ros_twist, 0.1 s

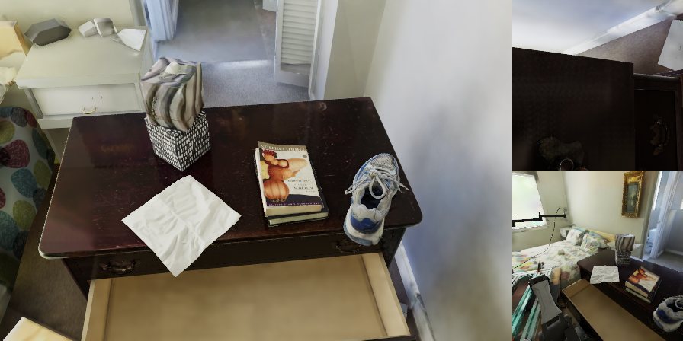R 328 -372 -249, 89 1 -46, -45 -25 -86, 4. Camera -102 -276 860, 62 26 -74, 39 -92 0

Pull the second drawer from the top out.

twist: {linear: {x: 0.000, y: 0.000, z: 0.000}, angular: {x: 0.00, y: 0.00, z: 0.00}}
gripper: {position: 0.000}
